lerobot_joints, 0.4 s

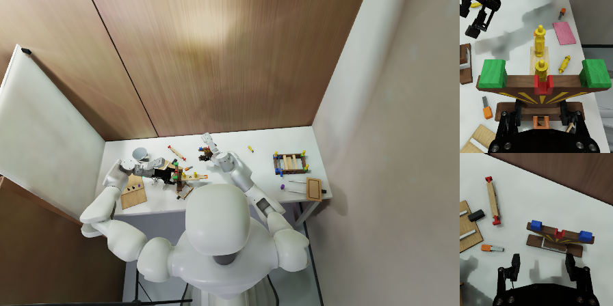R joints 43 1 -39 -82 49 65 -29, 583 73 134, 64 38 -67, 49 -87 -2, 63. L joints -91 56 121 -64 -72 -20 -74, 456 242 124, -1 -85 -52, -100 1 1, 48. Camera -136 -29 1298, 52 -2 -85, -7 -100 -3
{"right_j1.pos": 43.1, "right_j2.pos": 0.5, "right_j3.pos": -38.5, "right_j4.pos": -81.6, "right_j5.pos": 48.9, "right_j6.pos": 65.1, "right_j7.pos": -28.7, "right_grip.pos": 90, "left_j1.pos": -91.0, "left_j2.pos": 56.4, "left_j3.pos": 121.1, "left_j4.pos": -64.2, "left_j5.pos": -72.3, "left_j6.pos": -20.2, "left_j7.pos": -74.4, "left_grip.pos": 68}

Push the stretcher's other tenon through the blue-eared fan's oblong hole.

{"right_j1.pos": 43.8, "right_j2.pos": -2.7, "right_j3.pos": -41.3, "right_j4.pos": -73.3, "right_j5.pos": 54.9, "right_j6.pos": 57.6, "right_j7.pos": -41.1, "right_grip.pos": 91, "left_j1.pos": -91.0, "left_j2.pos": 56.4, "left_j3.pos": 121.1, "left_j4.pos": -64.2, "left_j5.pos": -72.3, "left_j6.pos": -20.2, "left_j7.pos": -74.4, "left_grip.pos": 6}
